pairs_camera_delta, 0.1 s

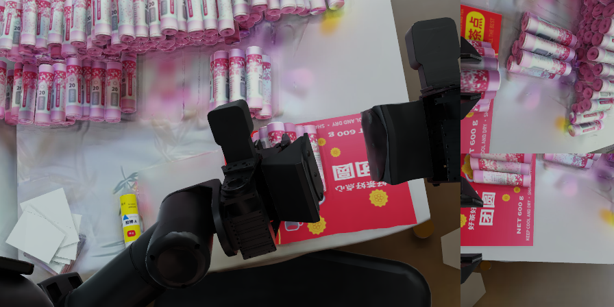R 244 -20 705, 4 0 100, 99 -15 -3, 50. L 68 -11 799, 20 -43 88, 92 -21 -32, 35. Camera 852, -27 -22 -94

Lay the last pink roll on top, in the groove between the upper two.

R: position x=+0 y=+0 z=+0 rotation rx=+0.1 ry=+0.1 rz=+0.0 grip=-1 | L: position x=-3 y=-1 z=-7 rotation rx=-0.5 ry=-0.1 rz=+0.2 grip=+7
